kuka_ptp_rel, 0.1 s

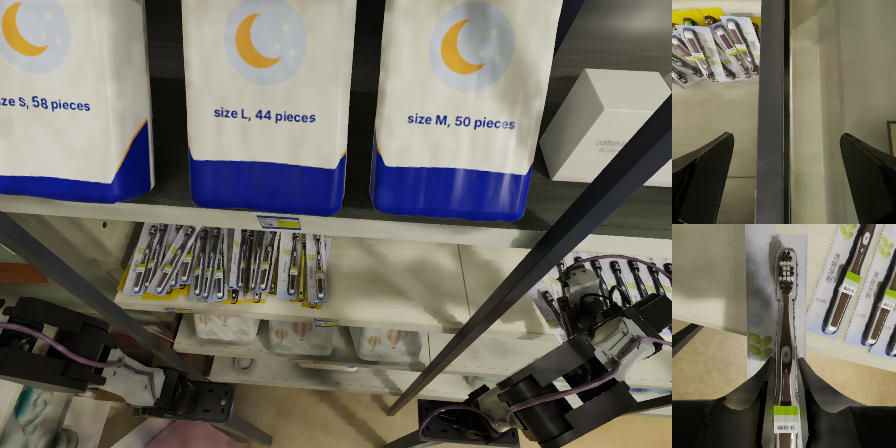R joints -58 80 51 -38 -31 -73, 210 -531 87, 62 -1 -78, 29 -93 24, 17. L joints 91 93 89 -86 29 -89, 108 590 214, 49 0 -87, 0 100 0, 87. Camera -110 -17 912, 55 3 -84, 7 -100 2

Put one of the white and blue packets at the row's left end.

R: PTP_REL {A1 1.62, A2 2.40, A3 0.47, A4 3.49, A5 -0.18, A6 4.04}
R: GRIP(3.4)
